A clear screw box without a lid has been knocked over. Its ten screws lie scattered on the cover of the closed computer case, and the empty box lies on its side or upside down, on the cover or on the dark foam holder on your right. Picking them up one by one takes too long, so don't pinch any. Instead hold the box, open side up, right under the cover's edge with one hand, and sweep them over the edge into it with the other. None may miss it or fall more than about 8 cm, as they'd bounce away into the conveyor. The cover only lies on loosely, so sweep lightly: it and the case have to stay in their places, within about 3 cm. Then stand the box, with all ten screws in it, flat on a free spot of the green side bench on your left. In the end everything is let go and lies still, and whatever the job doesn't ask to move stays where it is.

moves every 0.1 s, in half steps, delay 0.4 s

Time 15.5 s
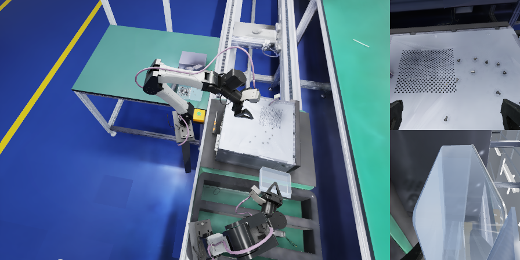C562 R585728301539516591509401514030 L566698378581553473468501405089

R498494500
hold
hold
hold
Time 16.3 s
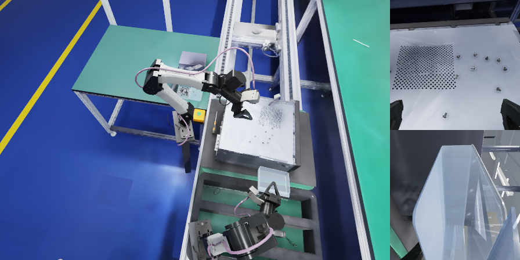C562 R583726301537514592506401512030 L566699378580554474468500405089

R511498526499504496490 L480514443495562493484
R513498534497504493490 L474518426493580491475
R519496537497504492490 L468514413493592489483
R524498532497506492490 L464512408492598487475
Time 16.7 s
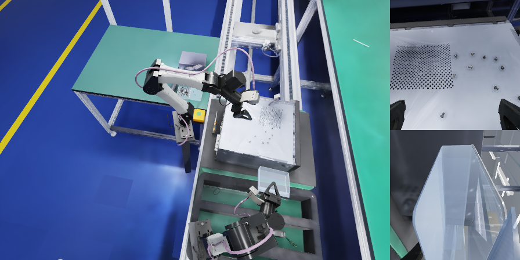C562 R583726301537514592507401512030 L565700377579554470465499406081

R525502526497506493490 L459508407490600484483
R521508521496506497490 L456502409488600484474
R520506519496504497490 L456490411486600482482
R518506519 L454490411484600482479
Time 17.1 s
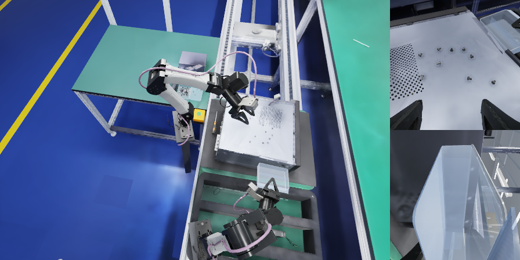C562 R583725305537513592504401513030 L563705368563553444436496423049

R516508516 L448496412482600483487
R514512516 L453520435484576488488
R512514514 L459538458485552492500
R512512512 L471532478487530494500
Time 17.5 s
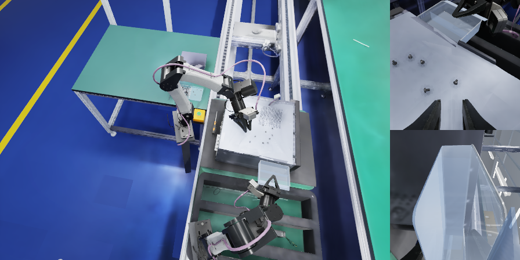C562 R584725308539513591503401513030 L560711357532550420409495460015

R513510510 L482522485488518496500
R513510510 L491516489490512499500
R511510510 L498512488490508501500
R511510510 L518514484493506503500
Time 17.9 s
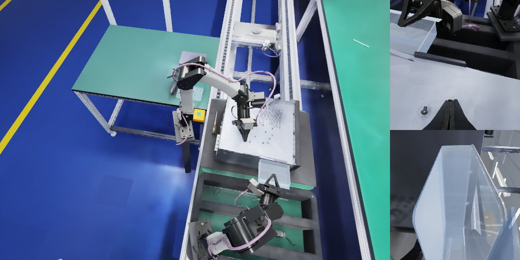C562 R585725309539513591503401513030 L557717348504547412400498494000

R509508507 L537514483497504506500
R507504507 L557514482501502506500
R505502507 L569516481503502507500
R503500507 L573516484505500507500
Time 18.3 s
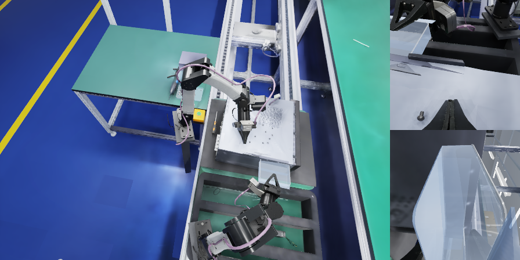C562 R586726309540514591503401513030 L558719346501542409400502499000

R503500507 L573516484505498509500
R503500507 L569518485507498509500
R503500507 L567520485507498511500
R503500507 L561520486507498511500
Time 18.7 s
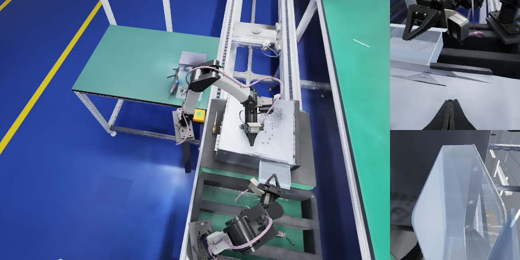C562 R586726309540514591503401514030 L569719343500539408400503501000

R503500507 L550520489506498513500
R503500507 L531514492506498513500
R503500507 L517510496506500515500
R503500507 L500486500506500515500
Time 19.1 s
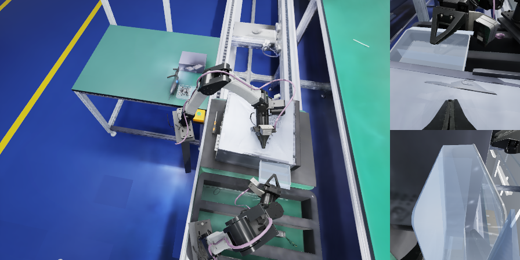C562 R586726309540514591503401514030 L581719340501539408400505501000

R503500507 L492462501506500513500
R503500507 L484446516502484512500
R503500507 L480436529501470510500
R501500506 L475444559499438506500
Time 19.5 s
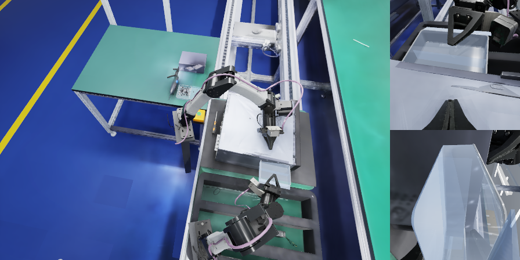C562 R586726309540514591503401514030 L587719339501541409400504500000

R503500507 L488450583498412500500
R501498506 L504462604496394497500
R501500506 L527460607497384493500
R501500506 L535462610495380491500
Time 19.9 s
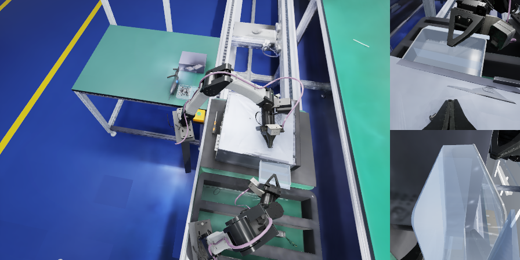C562 R586726309540514590503401514030 L583715341507543410400499492000

R501500506 L532464616495378491500
R501500506 L525466623495376491500
R501498506 L520468628497374492500
R501500506 L512474631497372493500
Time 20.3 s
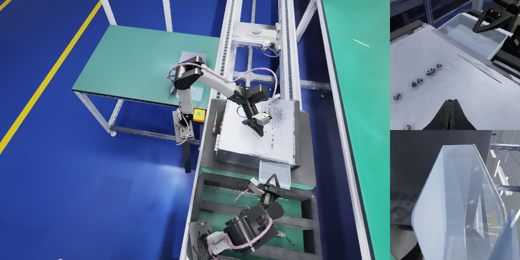C562 R586726309540514590503401514030 L577713357552546429420499441000

R501498506 L505480636497370493500
R501498506 L496484641499372494500
R501500506 L488486642499374496500
R501498506 L483488621501396496500
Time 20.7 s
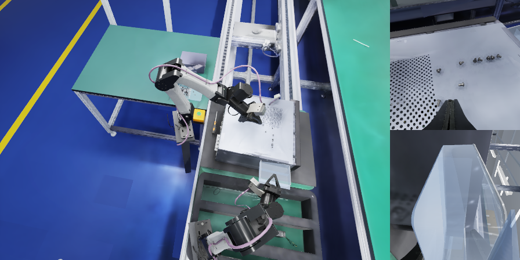C562 R586726309540514590503401514030 L577711371581546464459501409000

R501498506 L484486597501416496500
R501500506 L491480563501446494500
R501500506 L494478540501468494500
R501498506 L497478522503482496500
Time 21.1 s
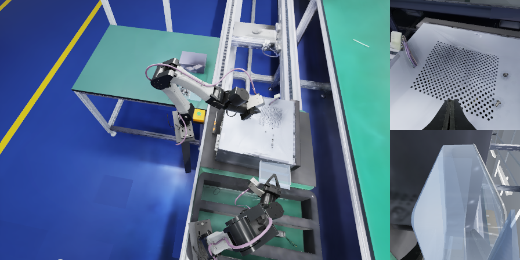C562 R586726309540514590503401514030 L576711388587545519520502402000

R501498506 L500480512503488496500
R501498506 L501480508503492496500
R501498506 L503480507501494496500
R501498506 L503484505
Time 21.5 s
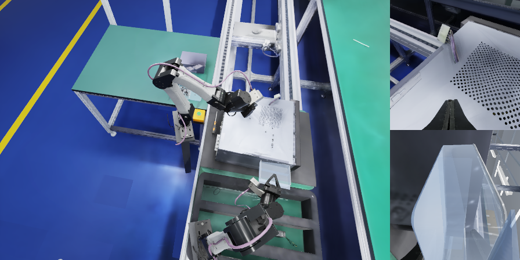C562 R586726309540514590503401514030 L575711395582544536539502408000

R501498506 L502490502
R501498506
R501498506
R501498506
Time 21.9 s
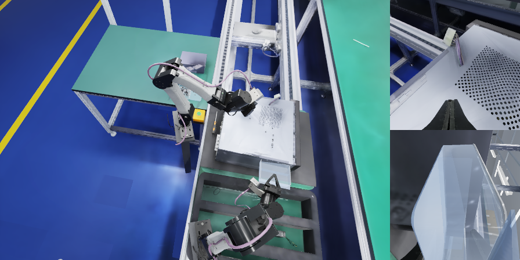C562 R586726309540514590503401514030 L575709396582543539542502409000

R501498506
R501498506
R501498506 L502516498
R501498506 L503532496
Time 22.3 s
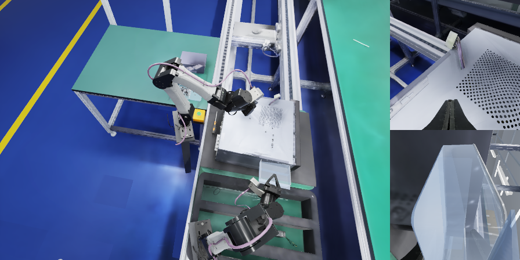C562 R586726309540514590503401514030 L575709396581542540543502410000

R501498506 L503552494
R501498506 L501570494
R501498506 L503562494
R501498506 L505542493
R501498506 L514520484499500494500
R501498506 L517518478
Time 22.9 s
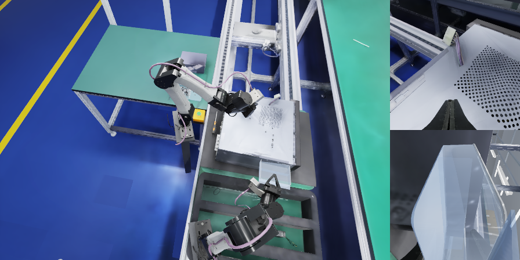C562 R586726309540514590503401514030 L576715396581544539542503410000

R501498506 L527518463
R501498506 L538518449
R501498506 L545518438
R501498506 L543520439
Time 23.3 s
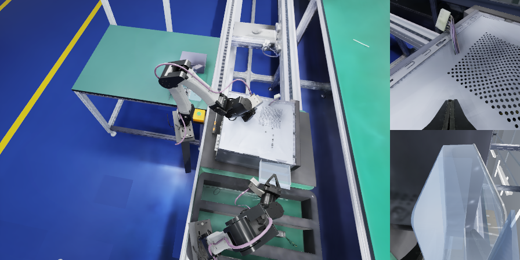C562 R586726309540514590503401514030 L578719394581542540543503410000

R501498506 L540520443
R501498506 L538522445501498506500
R501498506 L538522445501504506500
R501498506 L538522445501510506500
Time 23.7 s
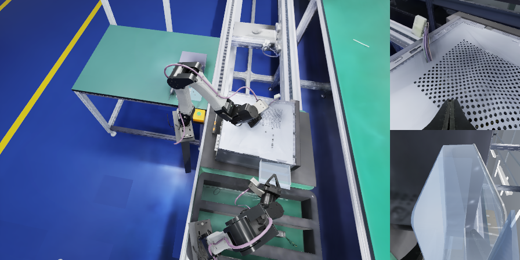C562 R586726309540514590503401514030 L586719384583540539542501409000

R501498506 L534524442503528508500
R501498506 L535524436503544508500
R501498506 L531524426503562508500
R501498506 L532524416503572507500
